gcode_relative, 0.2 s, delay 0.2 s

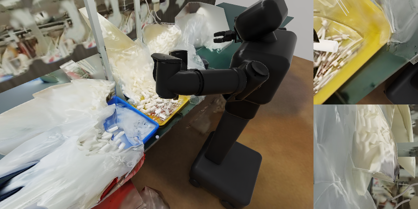R 370 -449 219, 90 34 -27, 35 -94 0, 94. L 328 148 73, -2 -2 -100, -66 75 0, 31. Camera -10 805 765, 41 -56 -72, -81 -59 0

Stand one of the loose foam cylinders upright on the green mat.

T2 G91 G1 X0.2 Y0.1 Z-0.3 A-0.2 B-0.1 C-0.1 S31.3
